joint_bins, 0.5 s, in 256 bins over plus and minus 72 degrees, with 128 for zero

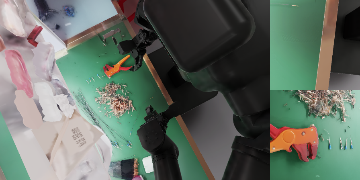R joints 53 -19 15 -134 -21 36 -27, 169 -174 60, 55 2 -84, 3 -100 0, 92. L joints -97 38 -151 -133 -18 13 -43, 151 153 103, -21 -3 -98, -12 99 0, 69. Camera 234 77 1001, -5 -10 -99, -89 46 0

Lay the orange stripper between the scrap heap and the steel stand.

done
